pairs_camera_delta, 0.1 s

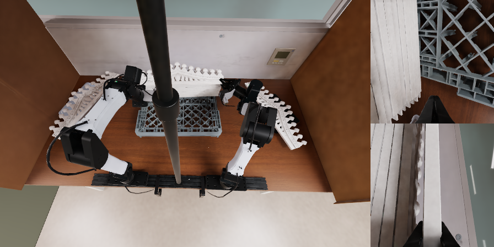R 198 -231 848, -74 -59 34, 1 -51 -86, 12. L -208 -128 810, 10 0 100, 3 100 0, 0. Camera 863, 0 -50 -86

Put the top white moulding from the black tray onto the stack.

R: position x=-1 y=+10 z=+10 rotation rx=-0.6 ry=+0.3 rz=-0.2 grip=+34 | L: rotation rx=+0.0 ry=-0.1 rz=+0.0
